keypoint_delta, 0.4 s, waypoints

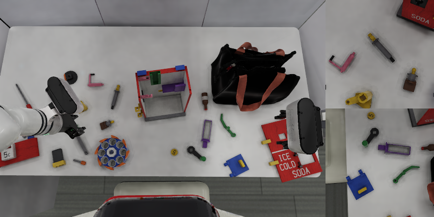R 310 622 106, -12 99 8, 0 -8 100, 60. L -260 707 140, 10 98 18, 57 9 -82, 38. Camera 866, 0 97 25, 100 0 0

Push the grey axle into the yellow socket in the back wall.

R500500500500500500500500500 L564573519507492547485497497
